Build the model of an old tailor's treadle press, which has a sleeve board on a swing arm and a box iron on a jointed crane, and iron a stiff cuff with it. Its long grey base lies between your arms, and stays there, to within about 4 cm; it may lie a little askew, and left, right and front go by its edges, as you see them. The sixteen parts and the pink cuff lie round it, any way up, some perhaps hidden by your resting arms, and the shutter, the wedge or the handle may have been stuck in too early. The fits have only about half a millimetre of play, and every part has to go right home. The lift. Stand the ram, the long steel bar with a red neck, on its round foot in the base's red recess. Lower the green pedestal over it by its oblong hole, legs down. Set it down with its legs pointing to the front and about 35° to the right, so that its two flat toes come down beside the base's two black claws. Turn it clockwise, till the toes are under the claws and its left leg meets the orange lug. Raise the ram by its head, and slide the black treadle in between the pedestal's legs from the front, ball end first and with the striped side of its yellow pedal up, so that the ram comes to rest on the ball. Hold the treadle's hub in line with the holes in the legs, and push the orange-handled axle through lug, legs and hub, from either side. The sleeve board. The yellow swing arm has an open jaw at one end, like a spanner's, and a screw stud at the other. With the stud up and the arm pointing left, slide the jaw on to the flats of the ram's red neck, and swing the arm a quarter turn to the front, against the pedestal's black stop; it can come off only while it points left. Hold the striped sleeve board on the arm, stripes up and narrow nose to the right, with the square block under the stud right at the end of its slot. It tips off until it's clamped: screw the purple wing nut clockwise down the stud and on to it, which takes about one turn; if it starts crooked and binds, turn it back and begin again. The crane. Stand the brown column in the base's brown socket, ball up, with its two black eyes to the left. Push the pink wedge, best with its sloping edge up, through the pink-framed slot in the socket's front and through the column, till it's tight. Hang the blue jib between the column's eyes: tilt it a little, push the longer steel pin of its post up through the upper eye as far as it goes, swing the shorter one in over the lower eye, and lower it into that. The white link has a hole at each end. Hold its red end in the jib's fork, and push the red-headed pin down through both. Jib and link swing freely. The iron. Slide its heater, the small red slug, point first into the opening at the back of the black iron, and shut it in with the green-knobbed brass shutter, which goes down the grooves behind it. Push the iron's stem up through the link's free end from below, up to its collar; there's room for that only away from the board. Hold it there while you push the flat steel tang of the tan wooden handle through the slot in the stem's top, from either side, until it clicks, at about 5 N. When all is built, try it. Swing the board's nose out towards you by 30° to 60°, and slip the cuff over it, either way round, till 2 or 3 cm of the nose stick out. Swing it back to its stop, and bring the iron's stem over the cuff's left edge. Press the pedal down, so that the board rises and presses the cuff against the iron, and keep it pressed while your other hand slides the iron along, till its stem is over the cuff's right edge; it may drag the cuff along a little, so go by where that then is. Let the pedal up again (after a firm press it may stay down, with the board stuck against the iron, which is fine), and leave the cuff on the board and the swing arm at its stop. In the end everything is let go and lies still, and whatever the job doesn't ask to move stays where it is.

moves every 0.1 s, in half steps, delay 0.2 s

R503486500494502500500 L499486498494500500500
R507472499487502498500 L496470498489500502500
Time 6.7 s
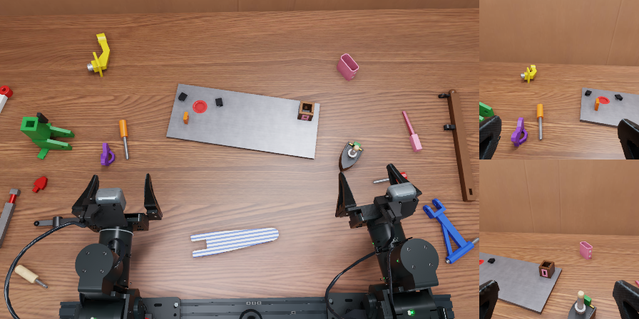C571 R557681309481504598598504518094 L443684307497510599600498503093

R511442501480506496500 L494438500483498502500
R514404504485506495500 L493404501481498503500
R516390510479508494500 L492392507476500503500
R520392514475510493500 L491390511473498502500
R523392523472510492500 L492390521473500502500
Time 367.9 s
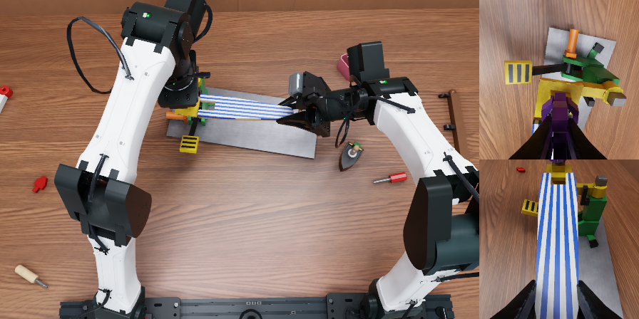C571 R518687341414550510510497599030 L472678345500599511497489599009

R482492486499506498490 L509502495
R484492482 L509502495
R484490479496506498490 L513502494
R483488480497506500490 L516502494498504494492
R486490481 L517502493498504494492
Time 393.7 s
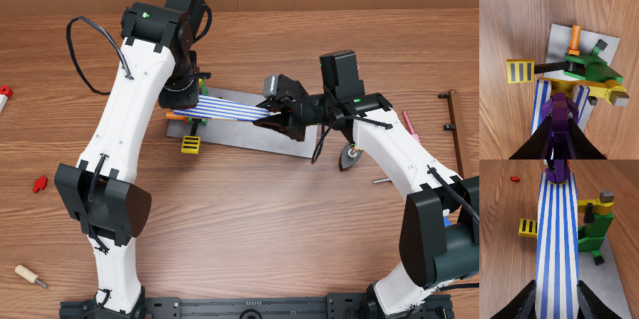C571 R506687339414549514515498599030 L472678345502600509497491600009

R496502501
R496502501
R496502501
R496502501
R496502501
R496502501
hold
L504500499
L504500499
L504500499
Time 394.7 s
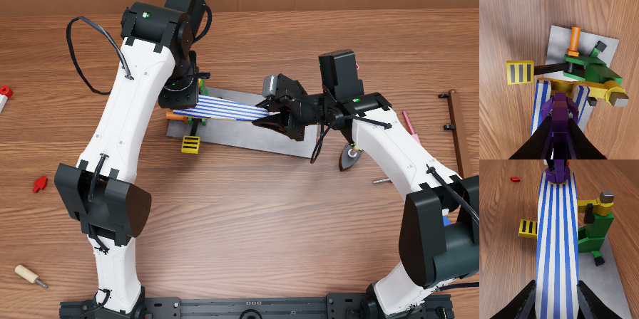C571 R506687340414549514515499599030 L472678345501600510497490600009

L504500499
L504500499
L504500499
L504500499
L504500499
L504500499
L504500499
L504500499
L504500499
L504500499
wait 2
R499498498 L504500499
R500496500500504497490 L504500499
R500496500
R500496500
R500496500 L504500499
R500496500 L504500499
R500496500 L504500499
R502496499 L504500499
R502496499 L504500499
R500496500 L504500499
R500496500 L504500499501544504492
R502496499 L504500499502588509492
R502496499 L504498499503624513492
R502496499 L504498499503642516492
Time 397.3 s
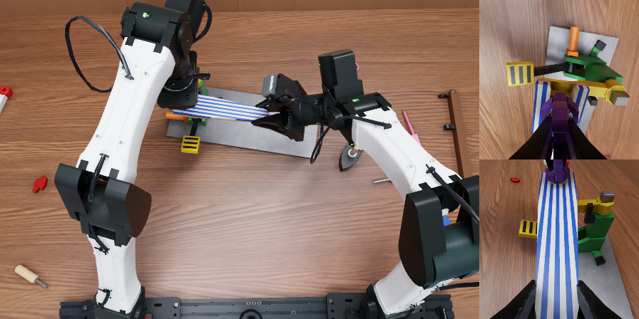C571 R506687339414549514515500599030 L472678345501600510512490599009

R502496499 L504498499503650516492
R502496499 L504498499503654516492
R502496499 L504502499503656516492
R502496499 L506504500503656516492
R502496499 L506504500503658516492
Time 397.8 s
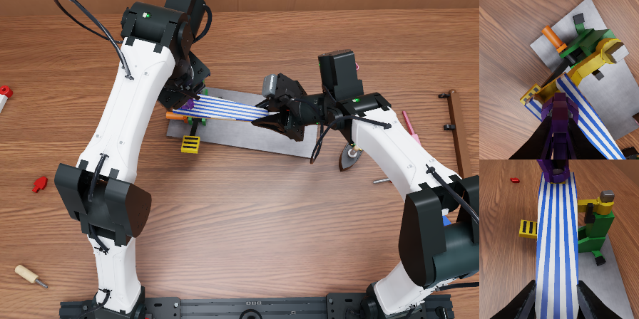C571 R506687339414549514516500599030 L472678345500600510584495554009

R502496499 L506502500502658514492
R502496499 L506502500502658514492
R502496499 L506502500502658514492
R503496500 L508504501502658514492
R503496500 L508502501503662516492
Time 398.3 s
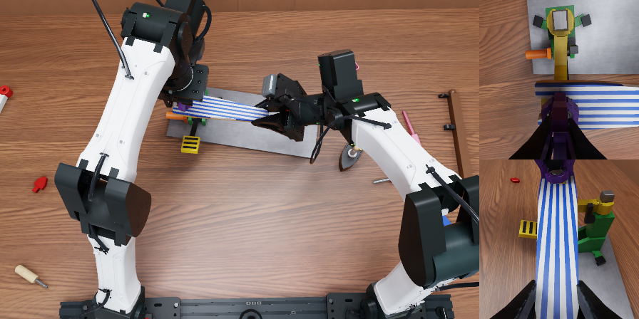C571 R506687339414549514515500599030 L472679345500600509594504465008

R503496500 L508504501502662514492
R503496500 L508508501503662516492
R503496500 L508510501503662516492
R502496499 L508508501503662516492
R503494497 L508506501502662517492
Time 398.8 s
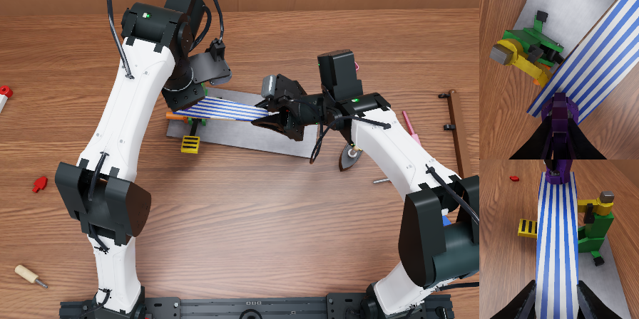C571 R506687340414549514515497599030 L472679345500599510526510404008

R503496497497504500490 L507504499502662517492
R502496496496504501490 L510504499501620513492
R502496496494506500490 L500500500500500500492
R502496496494506500490 L500500500500500500492
R502496496494506500490
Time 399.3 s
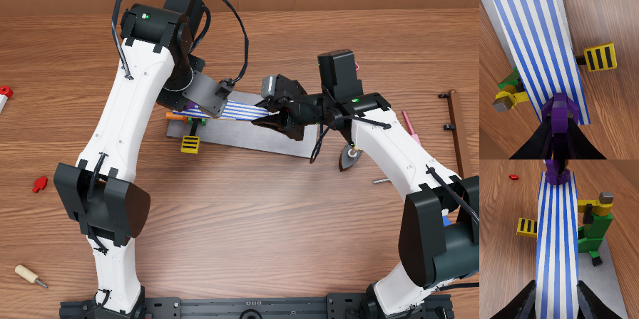C571 R506687340414549514514496599030 L472679345501599510456510411008

R502496496494506500490
R502496496494504500490
R502496496494504500490 L497500500500502500540
R502496496496504501490 L496498501501502502540
R503496497497504500490 L490498501501500504540
R505498496 L477498507502498509525
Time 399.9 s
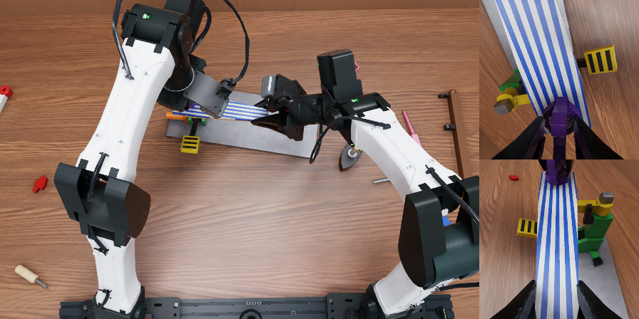C571 R506687340414549514515497599030 L475680344504599509458510410046

R505498496 L473496508499498511516
R505498496 L473496508495498512505
R505498496 L474496512496498511500
R505498496 L475502517501498510500
R505498496 L472502514502496511500
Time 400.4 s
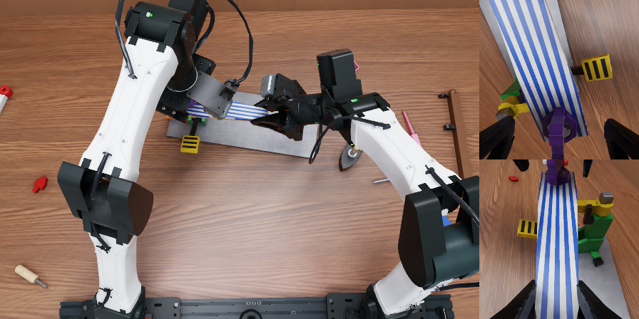C571 R505687340414549514515498599030 L475679344505600507457508410071

R505498496 L471500512502496511500
R505498496 L471500512502496511500
R505498496 L471498512502496511500
R506498498 L471500512502496511500
R505498496 L471500512502496511500
R505498496 L471500512502496511500
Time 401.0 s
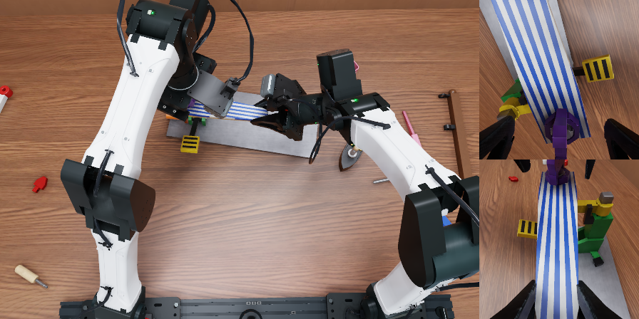C571 R505687340414549514515498599030 L476679344505600506456508410071

R506498498 L471500512502496511500
R505498496 L471500512502496511500
R505498496 L471500512502496511500
R506498498 L471502512502496511500
R505498496 L472502511504496510500
R505498496 L471502509504496510500
R506498498 L470502508502496511500
R506498498 L471502507502496511500
R505498496 L471502507502496511500
R506498498 L470502508502496511500
R506498498 L470502508502496511500
R506498498 L471502507502496511500
R506498498 L471502507502496511500
R505498496 L471502507502496511500
R505498496 L470502508502496511500
R505498496 L470502508502496511500
R505498496 L474502507500452506500
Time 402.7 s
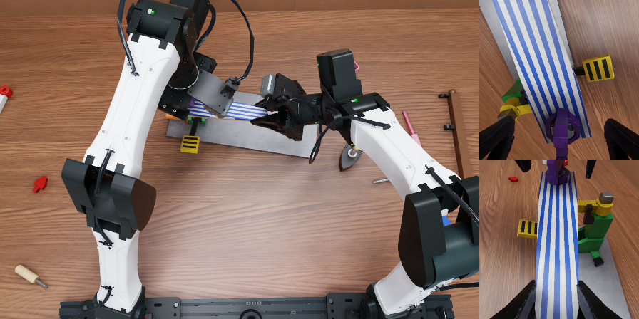C571 R505687340414549514516498599030 L475679344504600506456507410071

R505498496 L476502505498406501500
R506498498 L477500507497368497500
R506498498 L477500507497350497500
R506498498 L478500508496342495500
R506498498 L478500511498336494500
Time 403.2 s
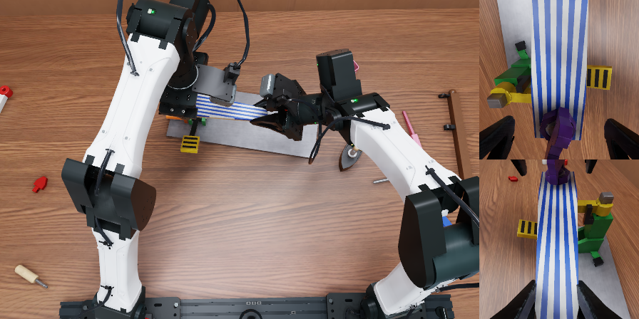C571 R505687340414550515516498599030 L475679344503600506502506400071

R506498498 L478500511498334494500
R506500498 L479500510498334494500
R506500498 L479500510498332494500
R504500499 L479500510498332494500
R504500499 L479500510499332493500
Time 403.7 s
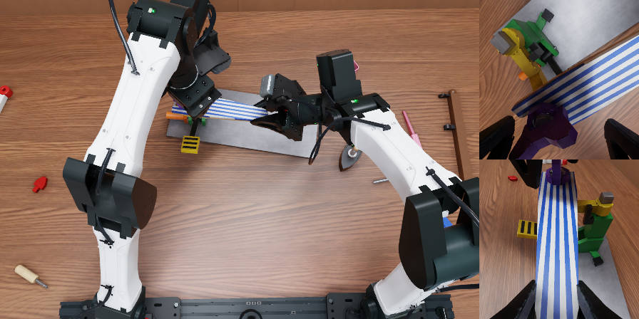C571 R505687340415550515516498599030 L475679345503600505583501444071

R504498499 L481500509498332491500
R504498499 L478500506496332493500
R504500499 L478500506496332493500
R504500499 L478500506498332491500
R504500499 L478500506498332491500
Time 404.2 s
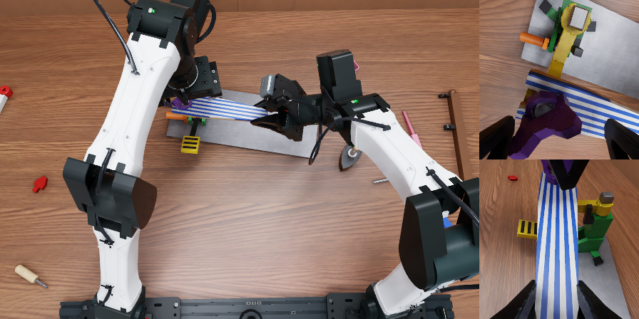C571 R505687340415550515516498599030 L475679345503600505596496528071

R504498499 L477500504499376496500
R504498499 L477496504500420500500
L477494504501458502500
L477494504503476503500
L477494504503484503500
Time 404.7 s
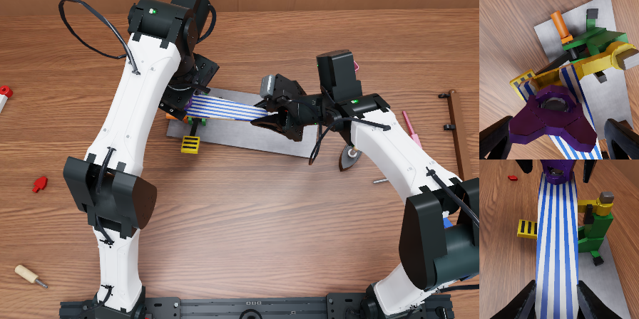C571 R505687339415550515516498599030 L475680345503600504549495587071

L477494504504488505500
L476494505504490505500
L476494505504490505500
L476492505504492505500
L476492505504492505500
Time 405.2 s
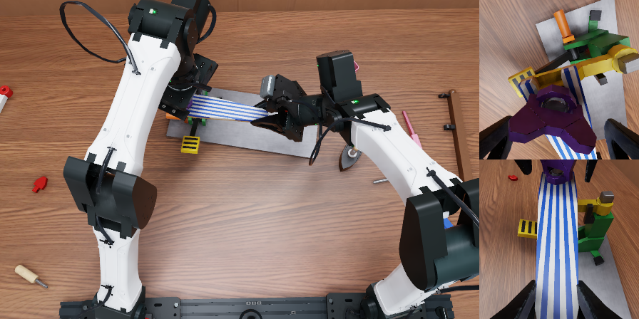C571 R506687339415550515516498599030 L475680345504600504547495588071

L477492504504492505500
L477492504504492505500
L477492504504492505500
L476492505504492505500
L476492505504492505500
L480492504504492505500
L483492502504494505500
L484492503504494505500
L486494502504496505500
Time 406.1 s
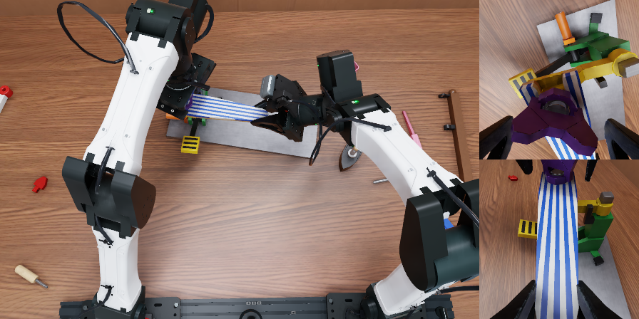C571 R506686339415550515516498599030 L474680345504600504545495589071

L484492503504496505500
L483492502504496505500
L484490500504496505500
L484490500504496505500
L484490503504496505500
L484490500504496505500
L486494502503502503500
L486496502501510504500
L484496503501514504500
L483494502502518506500
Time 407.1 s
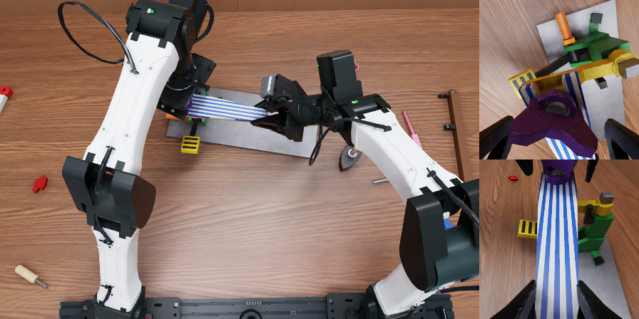C571 R506686339415550515516498599030 L474680345504600504546495589071

L483492505504518505500
L481492503502520506500
L479490503504520507500
L480490504505520506500
L480488504505520506500
